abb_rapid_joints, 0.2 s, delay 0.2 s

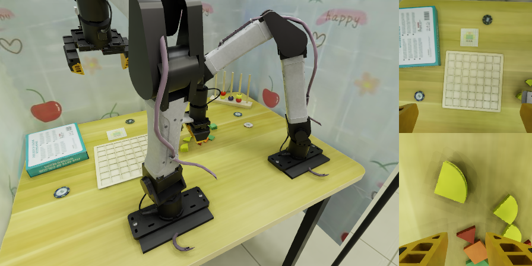R joints 50 108 71 -50 0 -37, 225 36 36, 3 5 -100, 100 -6 3, 34. L joints 14 77 99 -84 5 12, 274 281 312, 47 2 -88, 2 -100 -2, 94. Camera -331 327 474, 73 -40 -56, -48 -88 0
T_ROB_R: MoveAbsJ [49.8,107.9,71.5,-50.4,0.1,-36.9], vmax, fine, tool0;
T_ROB_R: g_MoveTo 34.3;
T_ROB_L: MoveAbsJ [13.8,77.2,98.6,-84.1,5.5,11.8], vmax, fine, tool0;
T_ROB_L: g_MoveTo 94.0;

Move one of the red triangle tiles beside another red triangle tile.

T_ROB_R: MoveAbsJ [49.1,105.6,71.3,-49.9,0.4,-34.8], vmax, fine, tool0;
T_ROB_R: g_MoveTo 33.5;
